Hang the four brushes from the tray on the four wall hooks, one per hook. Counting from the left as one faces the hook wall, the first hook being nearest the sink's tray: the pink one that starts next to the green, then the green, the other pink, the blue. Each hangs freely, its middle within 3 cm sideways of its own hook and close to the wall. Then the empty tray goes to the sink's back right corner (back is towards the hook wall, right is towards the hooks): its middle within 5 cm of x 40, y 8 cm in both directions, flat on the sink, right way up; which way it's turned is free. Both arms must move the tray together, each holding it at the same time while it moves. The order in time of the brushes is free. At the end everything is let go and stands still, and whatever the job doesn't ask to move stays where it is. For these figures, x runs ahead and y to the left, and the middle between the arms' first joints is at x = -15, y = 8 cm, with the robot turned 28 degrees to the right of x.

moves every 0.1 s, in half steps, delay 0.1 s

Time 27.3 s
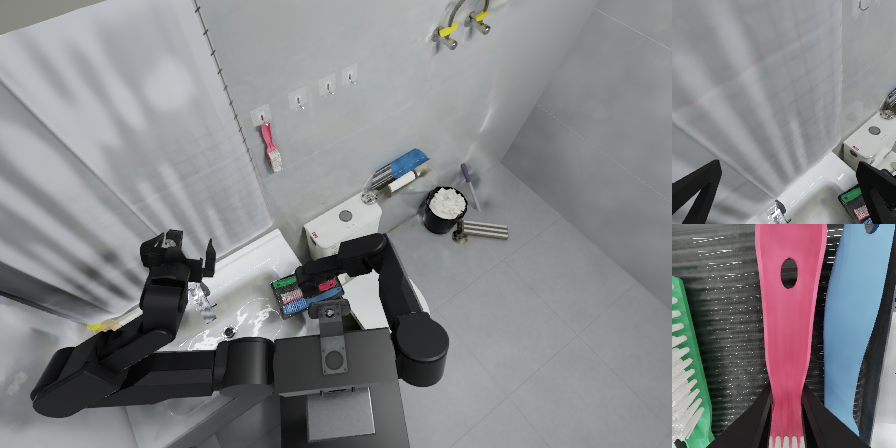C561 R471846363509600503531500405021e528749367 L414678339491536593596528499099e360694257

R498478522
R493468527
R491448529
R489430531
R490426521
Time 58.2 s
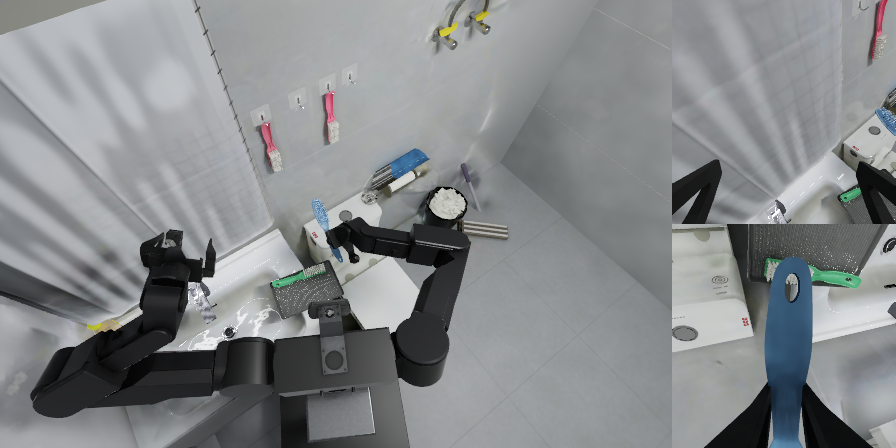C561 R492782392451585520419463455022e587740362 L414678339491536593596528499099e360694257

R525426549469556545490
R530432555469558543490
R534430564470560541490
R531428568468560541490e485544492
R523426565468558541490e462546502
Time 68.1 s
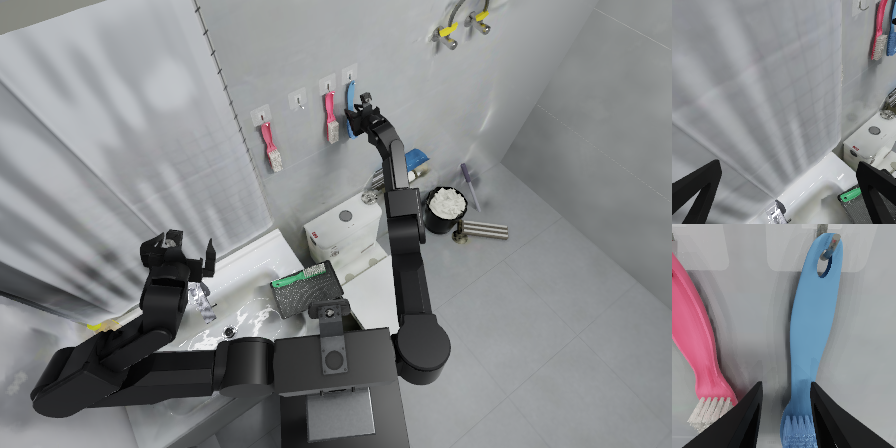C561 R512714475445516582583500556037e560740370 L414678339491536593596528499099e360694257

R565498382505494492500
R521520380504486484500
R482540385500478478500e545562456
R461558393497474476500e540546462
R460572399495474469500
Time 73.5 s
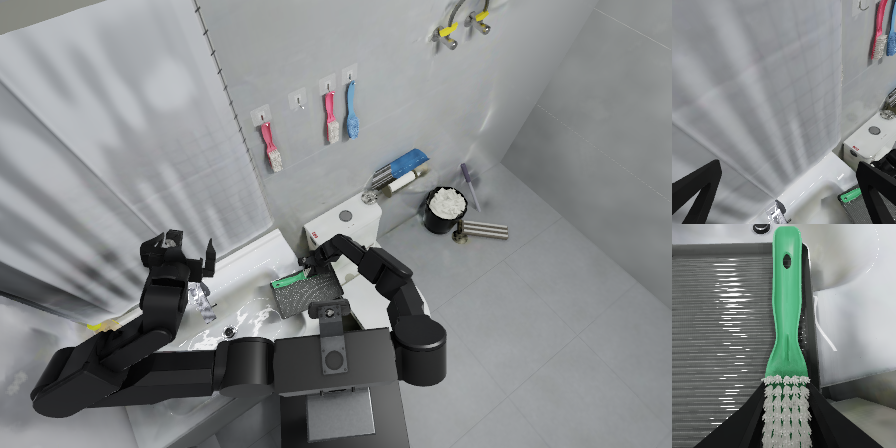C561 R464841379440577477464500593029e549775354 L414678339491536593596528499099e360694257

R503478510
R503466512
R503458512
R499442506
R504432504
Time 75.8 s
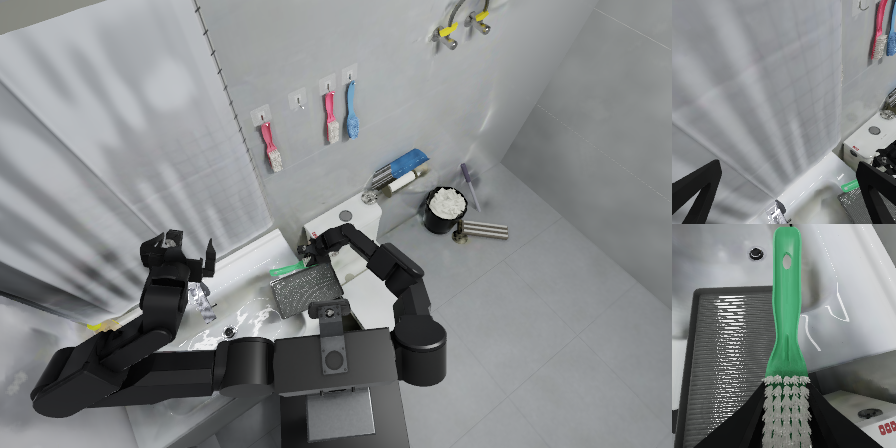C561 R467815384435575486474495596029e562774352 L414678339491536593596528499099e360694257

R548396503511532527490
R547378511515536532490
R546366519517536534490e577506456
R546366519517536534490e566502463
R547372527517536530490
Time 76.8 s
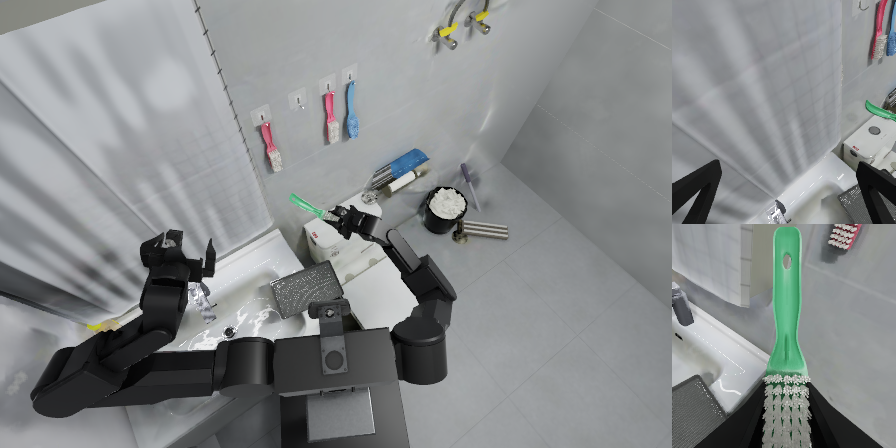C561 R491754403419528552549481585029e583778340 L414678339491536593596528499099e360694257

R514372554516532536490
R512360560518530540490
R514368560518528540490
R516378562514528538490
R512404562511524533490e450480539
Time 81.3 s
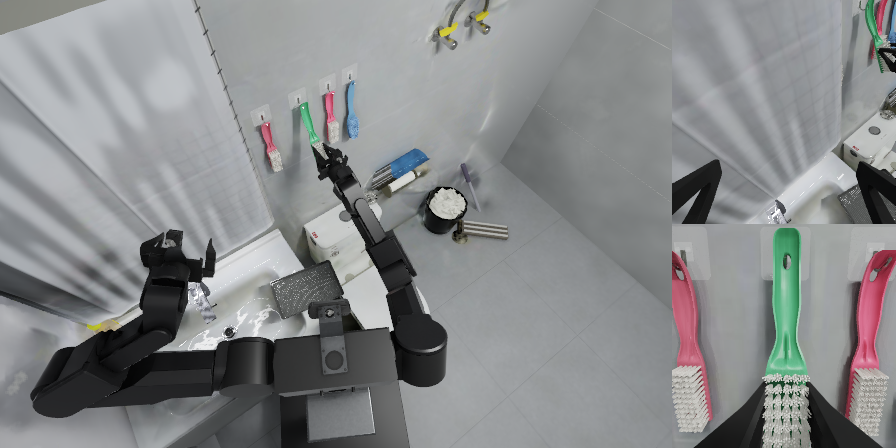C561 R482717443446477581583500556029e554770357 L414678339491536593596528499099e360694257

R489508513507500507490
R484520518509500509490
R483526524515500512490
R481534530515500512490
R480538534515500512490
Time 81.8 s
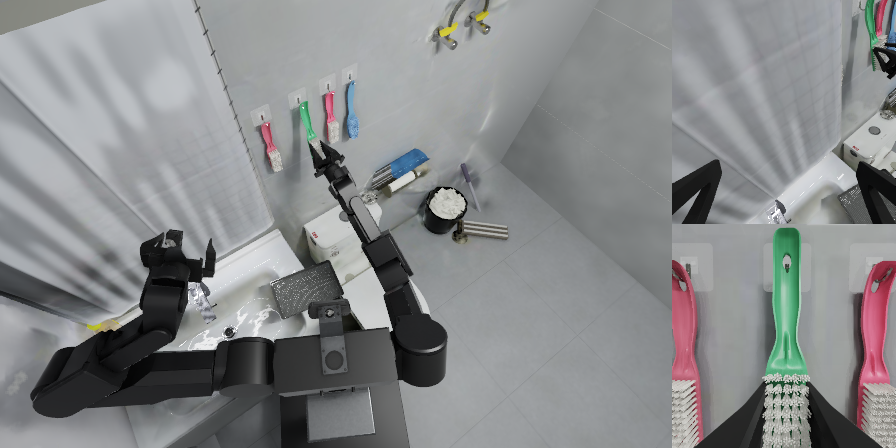C561 R479718446449459576583500556029e550770358 L414678339491536593596528499099e360694257

R480532534513502511490
R481524532511502509490
R486516523509500507490e490476515
R490516517504500502490e499478514
R497512510
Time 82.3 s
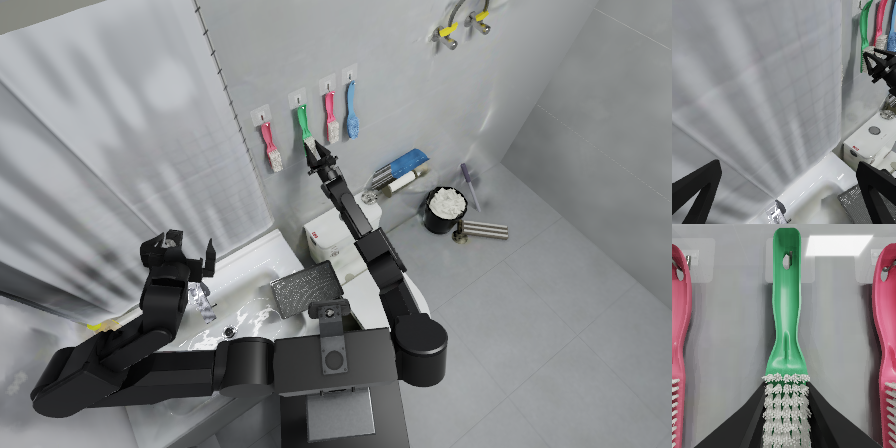C561 R474721451453446570583500556029e545767360 L414678339491536593596528499099e360694257

R501508506
R504506502
R506504503
R506502503
R506502501
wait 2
R500502500500500500522
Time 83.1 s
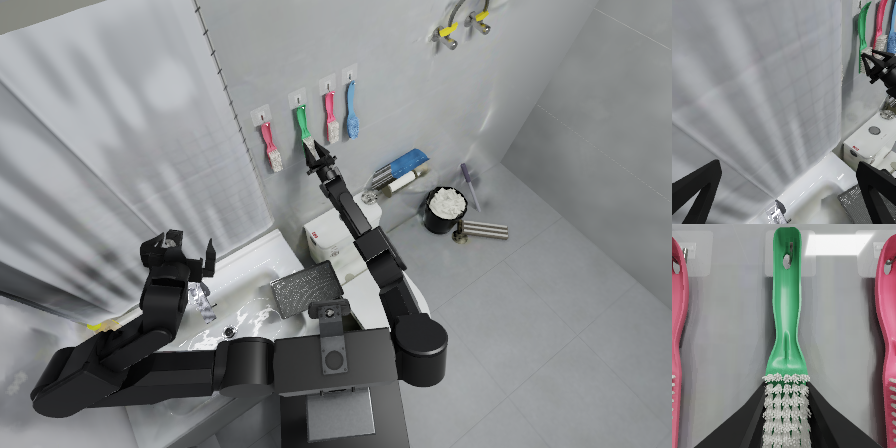C561 R474722452452447570583500556029e545766360 L414678339491536593596528499099e360694257

R502502500500500500522
R500502500500500500516
hold
hold
hold
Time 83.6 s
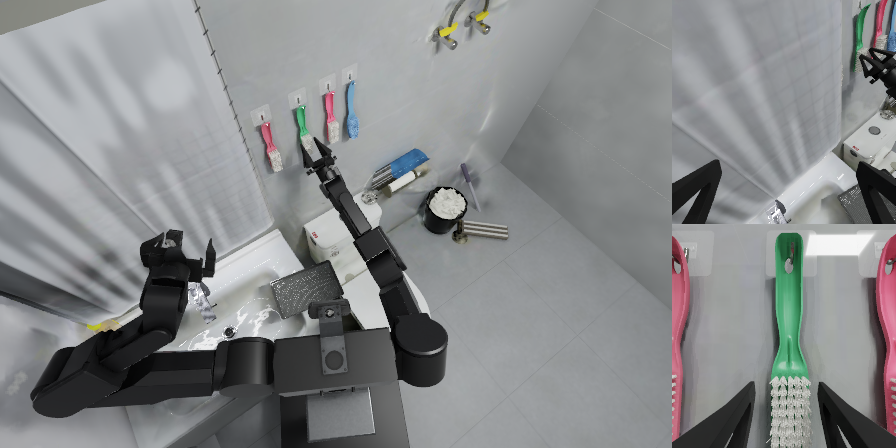C561 R474722452452447570583500556049e546766360 L414678339491536593596528499099e360694257

hold
R511502487 L494520501498500500500
R521504474 L486542503494502499500
R540506442 L471584505488502497487
R552520423 L461616510485502492487
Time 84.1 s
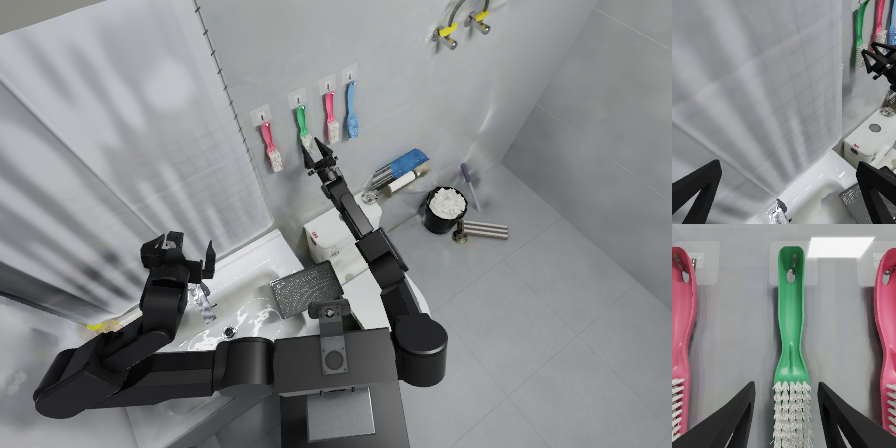C561 R476722447451447570582499557049e551770357 L411683339491537592596528498093e360702255

R563538400492494499500 L457646510479504492482
R568546390484490496500e595568421 L455654509479504492489
R559568394475486493500e601556420 L457660510477502488482
R542590402465480486500 L459658508477500488489
R524608410456478483492 L471660507478498484483
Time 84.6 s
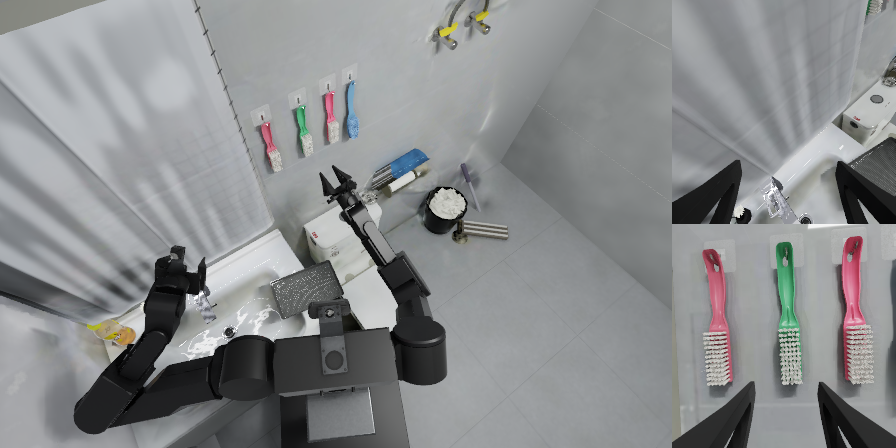C561 R491739426442467575577508563049e569784341 L401718342496551586596525490062e361731248

R523612418452480483492 L477660508476496477489
R524612422451484485492 L495664506474494475487
R526612426452486483500 L504662504477488471494e517520470
R526618424448488482494e560502450 L526664501477488465492e509516489
R530616429448490482500e557494456 L536664498477486465495
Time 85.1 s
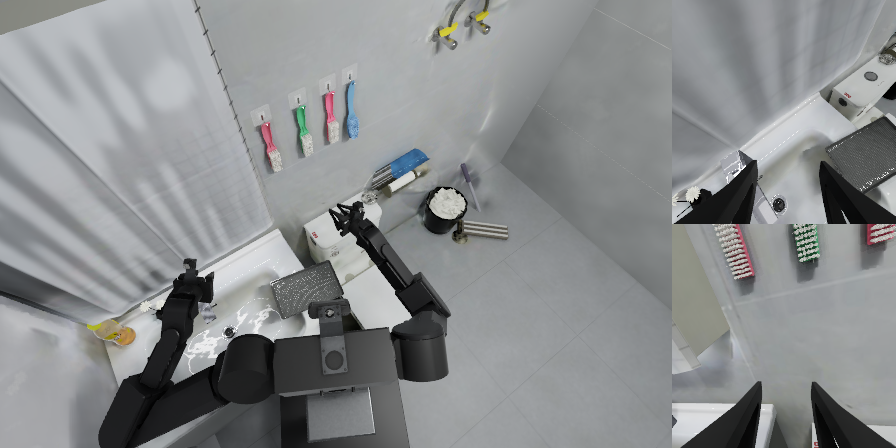C561 R496769409430512570570529565036e583789326 L400755345502562578600502495043e366746241

R524618424448490478494 L548660499478484463492
R522620424446494478500 L556654500478482461495
R520620424446496480495 L558644506482480462492
R524618426448498478500 L558648504482478462495
R523614430452500479495 L556644506479478466492
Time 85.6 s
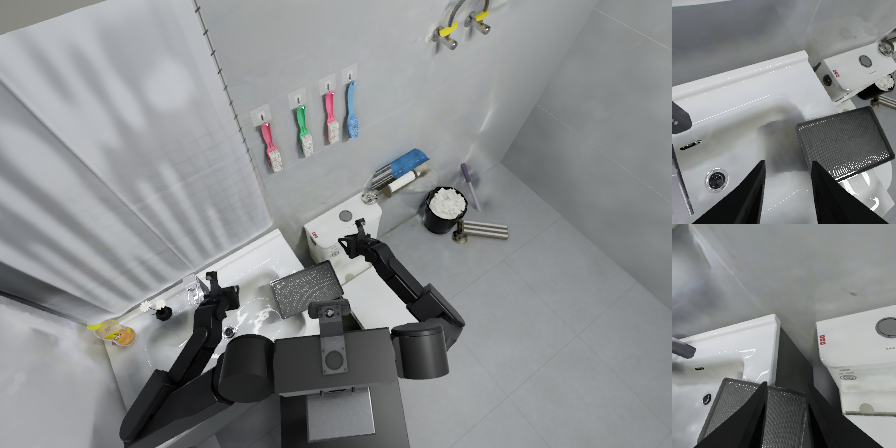C561 R502799392433556550574544550028e591789319 L412791345512572568595471514030e372761245

R519606434454500479500e513496489 L552638505479478468495
R514596445462500482495e507498495 L543618509485480474494e570588507
R510588459474500483500 L540610506486482478500
R501582472481504488500 L535592508489488487500
R489584469485502492500 L533580508493492491500
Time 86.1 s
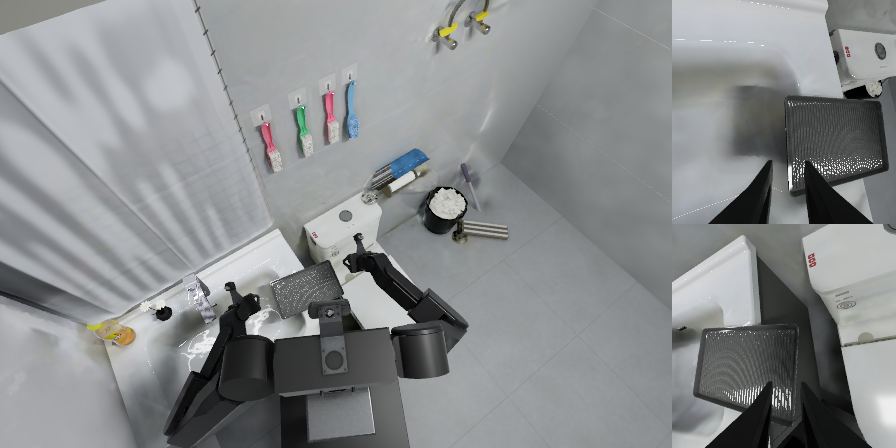C561 R505819381443575532581545538022e591789317 L423819346517577561584456532023e387781247

R479582472488502495500 L533572508496496496500
R470576477494500497500 L538574506
R470566479 L536566506
R478560482 L530556505
R486546484 L521540506
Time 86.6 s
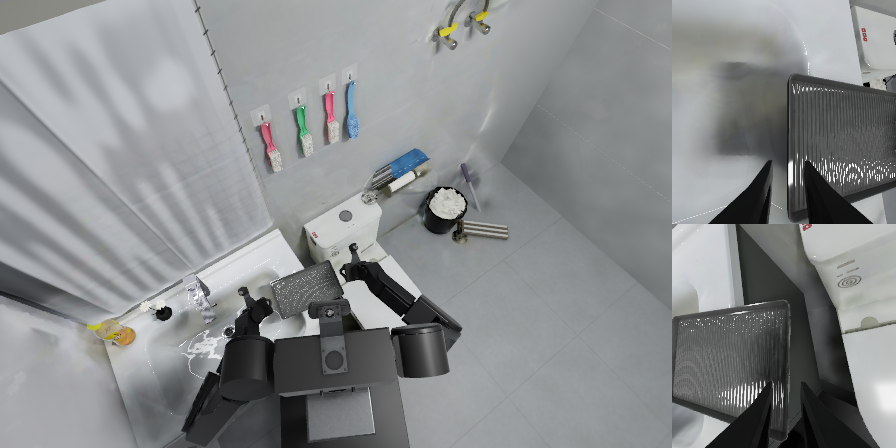C561 R501834378445578530582545536022e588793315 L430834347517578560582455534023e394788248

R487534487 L517528506
R491520489 L510512505
R493514489 L508504505
R493510489 L506500505
R495510489 L506500505
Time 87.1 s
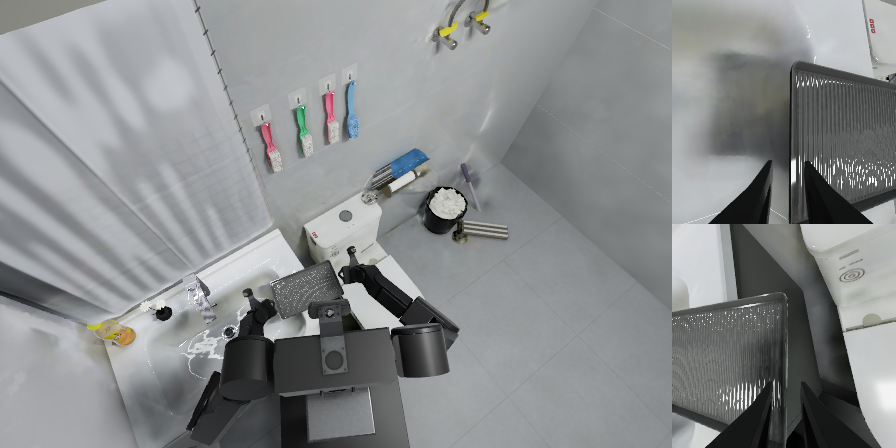C561 R500837377445578530582545535022e586794315 L432838347517578560582455535023e396790249

R495510489 L506500505
R495508491 L504502504
R498504498
hold
hold
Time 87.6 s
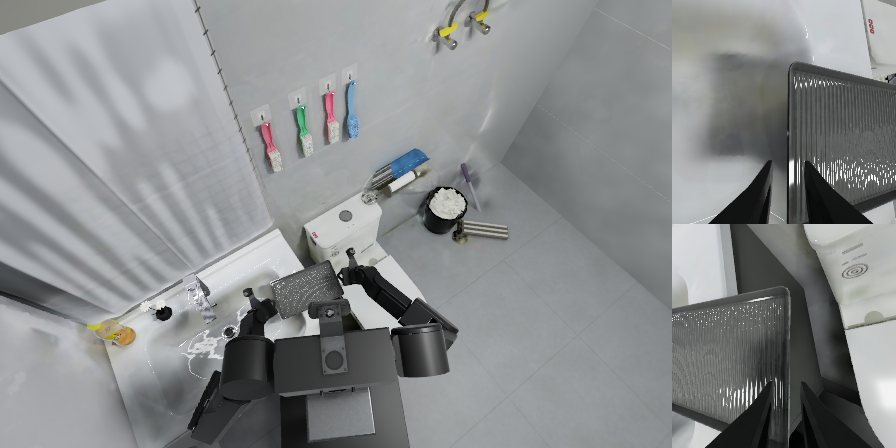C561 R499838376445578529582545535022e585794314 L432838348518578560582455535023e397790249

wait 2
R496510498 L504506502
R492520497 L508512505
R489528493 L510518505
R489528491 L510522503
R491524493 L508522503
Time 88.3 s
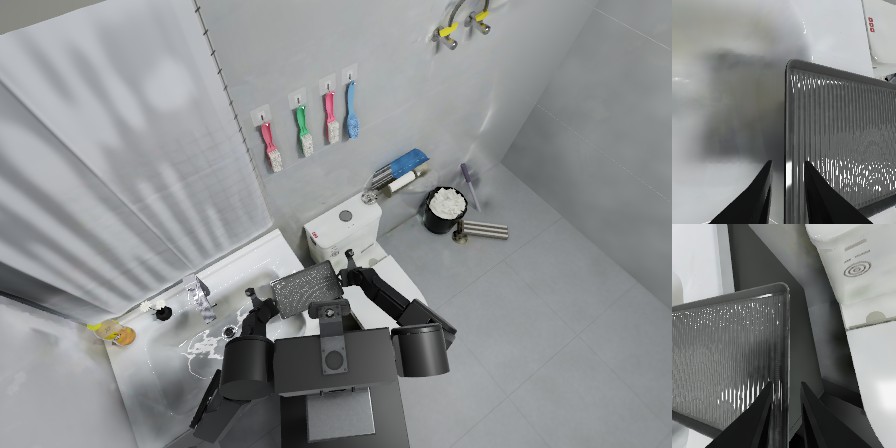C561 R497842375445578529582545535022e584795314 L434840349518578560582454534023e398792250

R490522495 L508522503
R494514497 L506518503
R498506498 L504516500
L502510500
L502504500
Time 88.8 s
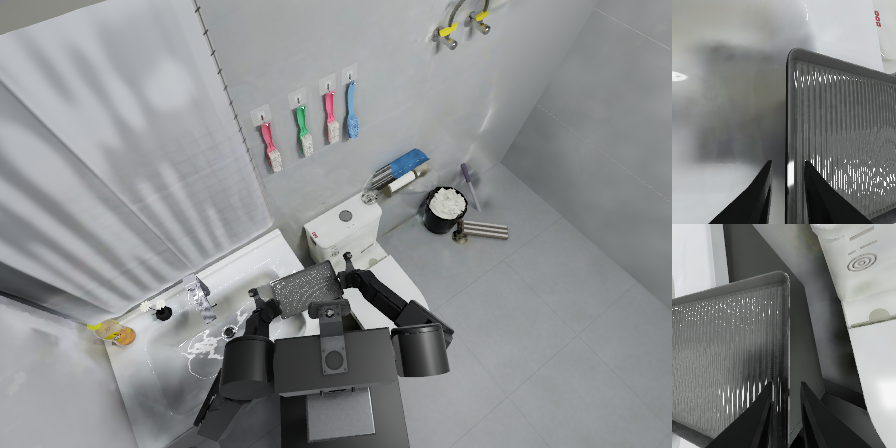C561 R496845375445578529582545535022e582796313 L435844349518578560582455535023e400793251

hold
hold
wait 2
R500500500500500500478 L500500500500500500477
R500500500500500500478 L500500500500500500477
R500500500500500500491 L500500500500500500490
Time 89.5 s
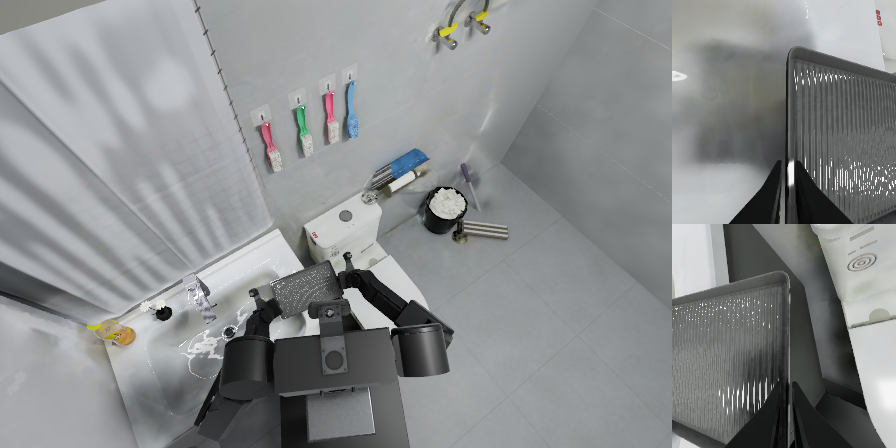C561 R496845375445578529582545535002e582796313 L435844350518578560582455535002e400793252

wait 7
R496492502 L496492502
R494482503 L494484503
R485470510 L485472508
R476460516 L478462514
R459460528504496504498 L463460524504498500498
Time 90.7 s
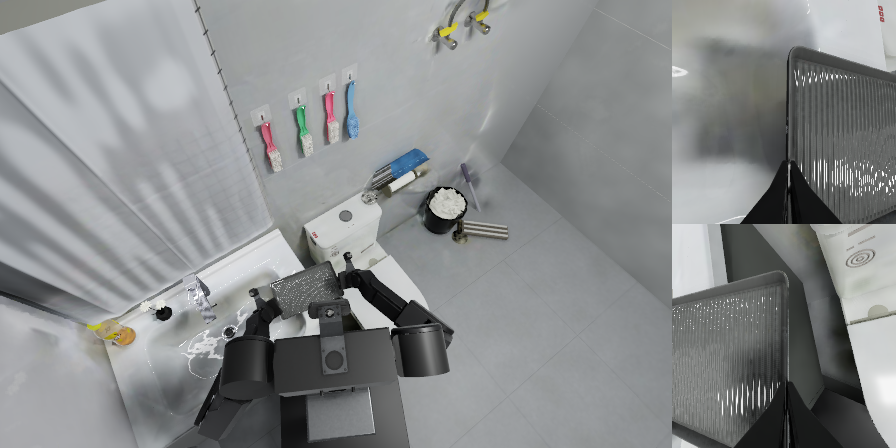C561 R496844374447580527583544533002e580796315 L435843349519580557582455536002e399793252

R445458541506494505498 L450462533506494503498
R432470555504492502498 L438472538506492503498
R421480558502490502498 L434482539504490502498
R415486561502490502498 L425488540502490502498
R417488560502490502498 L425490540502490502498
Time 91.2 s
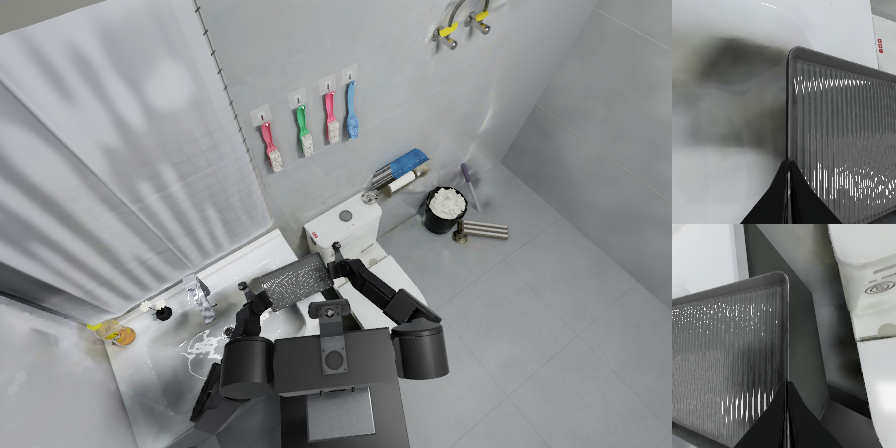C561 R482839386444579526581544539002e570794326 L423839357515579560579454540002e396791256

R415490559500490502498 L423488540502490502498
R415490559500490502498 L423490540502488502498
R418488558500490502498 L425488540502490502498
R422488554500490502498e424454568 L430488539502490502498
R431490545498492500498e431456559 L436490534502492502498
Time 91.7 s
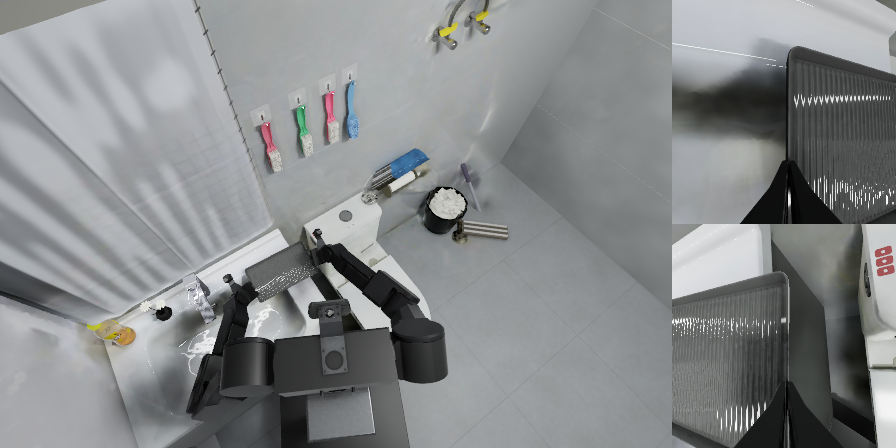C561 R465839399442578521577545545002e554789340 L408838365510579561576455546002e393790261

R440490540500494498498 L447492529502492502498
R455500527 L460500520
R468506517500496502498 L470504515
R479512510 L479510510
R481510508 L481512508
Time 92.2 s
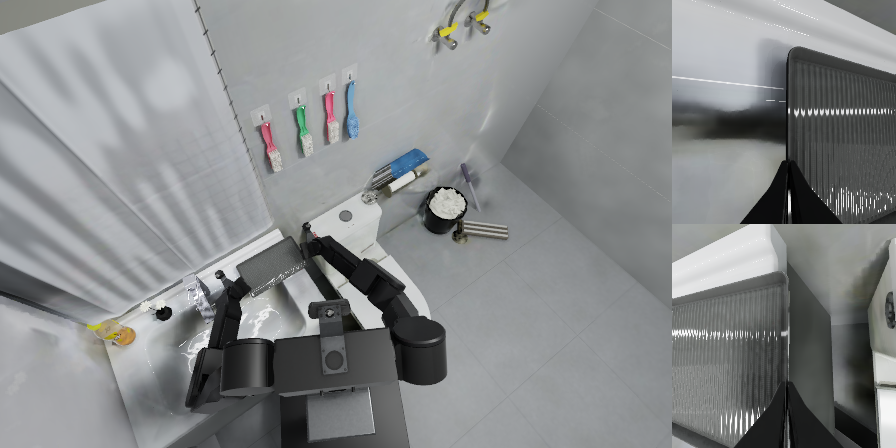C561 R457842404441579519575544548002e543783347 L402841369507579561575455549002e391790265

R485506508 L485510508
R487504507 L487508507
R491500509 L489504507
R493498507e492484515 L491500507
R493498507e494484515 L493500507
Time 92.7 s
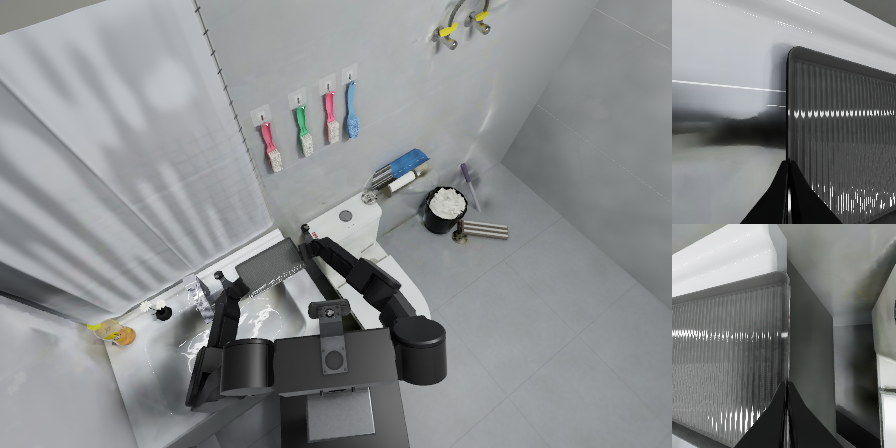C561 R455845404441578519575546548002e540782348 L400844369507579561575456549002e391790265

R497498508 L497500508
R497500508 L497500506
R499502506 L499502506
R500502504 L500502504
hold
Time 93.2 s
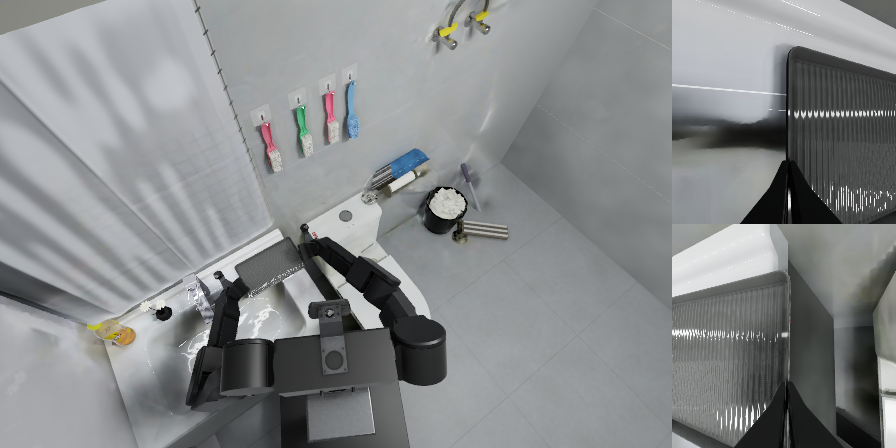C561 R455845405440578519575545549002e540780349 L399844370507578562575455548002e391790266

R500498504
R500500504
hold
hold
hold
hold
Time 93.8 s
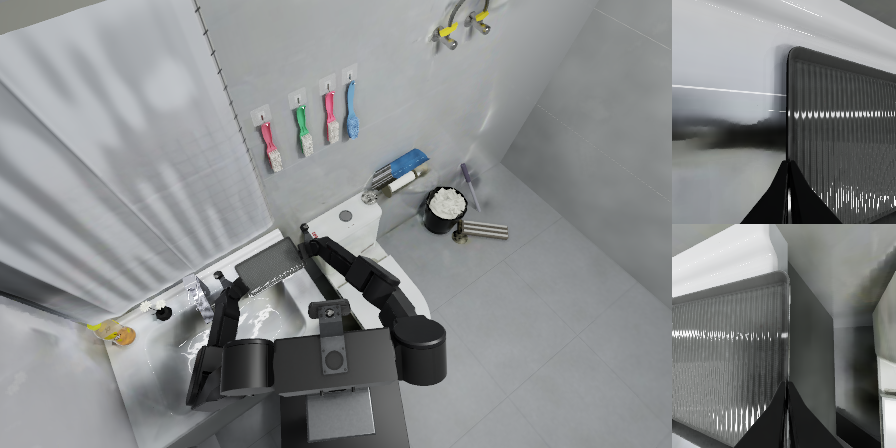C561 R455845405441578519575545549002e539780349 L399844370507578562575455548002e391790266

R500500502500502500528 L500498502500500498528
R500500502500502500528 L500498502500500500528
R498496500500500500521 L498500500500500502521
R496494500 L498502496
R496492500 L498502496
R496494502 L498502496
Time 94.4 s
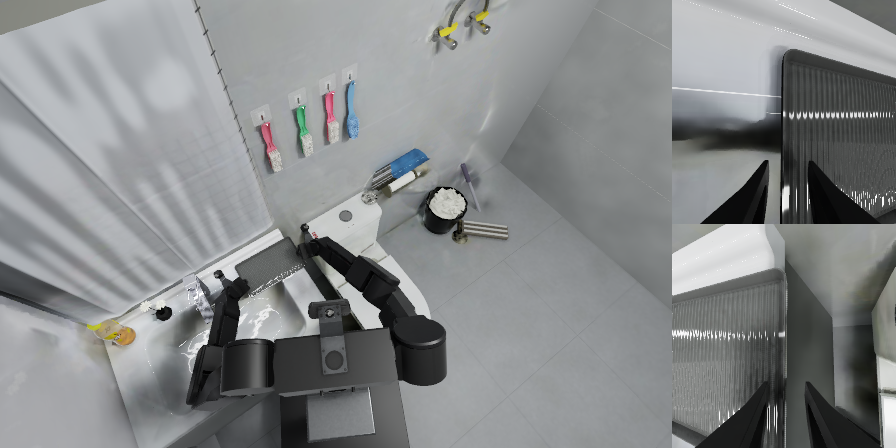C561 R455845405441579519575545549028e540780349 L400844371507578563575454548028e391790266

R496494502 L498502496
R504486504 L495488493
R511476509 L489474491
R522466516 L488456485
R532464521 L482446478
R550460519 L496432459
R553452510 L520420446
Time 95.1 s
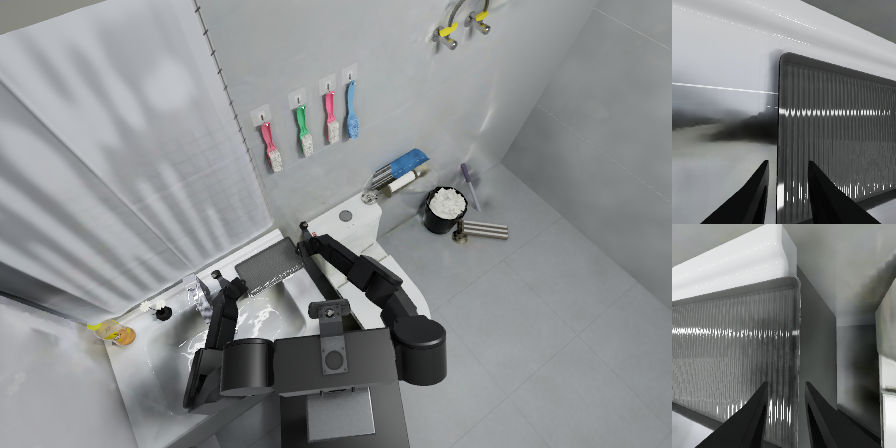C561 R458839405441579517575545549028e545781349 L399836367506579561574455550028e390788262

R554434484 L537418439
R560428464 L538416446
R557436454 L522432462506502503500
R552442461 L513450475506502503500
R537454474e555496490 L499476486
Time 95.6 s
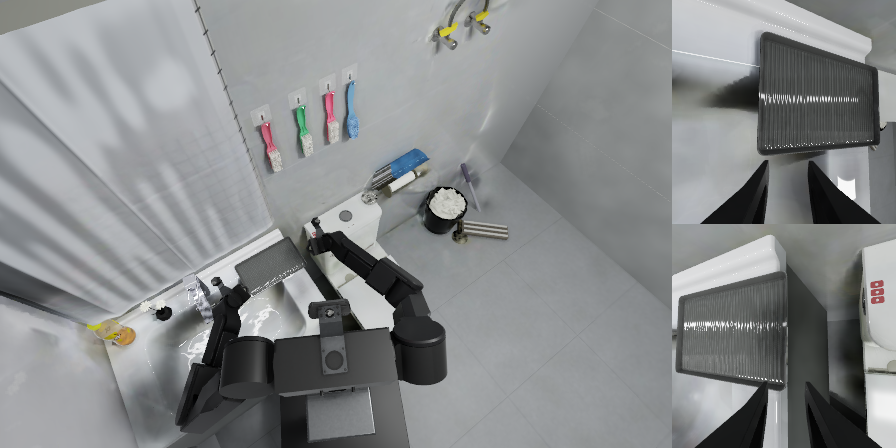C561 R470824400441579518575545549028e560782346 L408821355508578563573453549028e389785253

R528468483e541492496 L495488491
R521490492 L490494495
R512496499 L488496497
R510502501 L488496497
R510504501 L488496495
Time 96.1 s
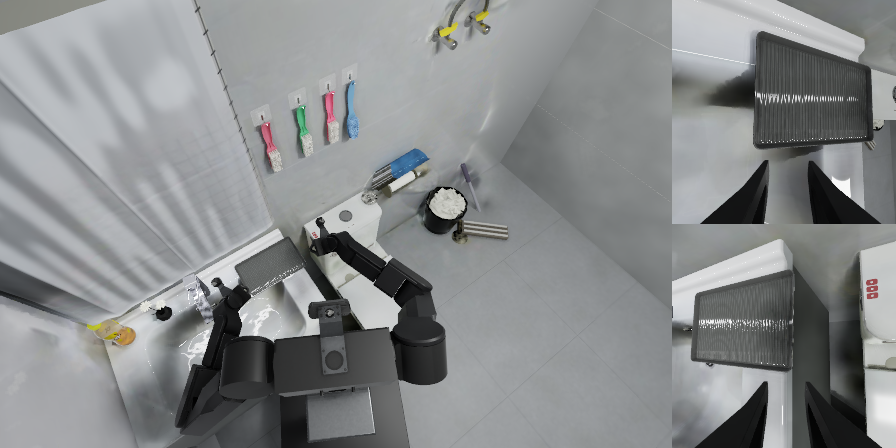C561 R472819397440577519574546549028e566782345 L408820355508577563574453548028e389785252

R510504503 L490498495
R508504503 L496500498
hold
hold
hold
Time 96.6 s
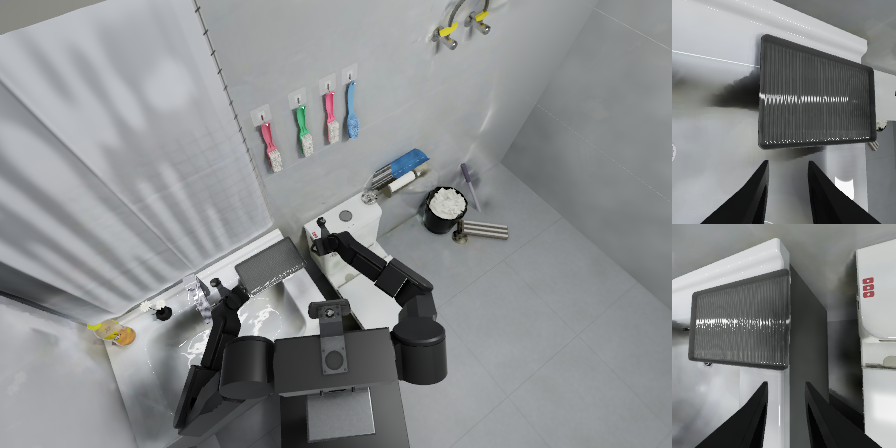C561 R474820398440578519574545549028e566782345 L407820354507578563574454548028e388784251

hold
hold
hold
hold
hold
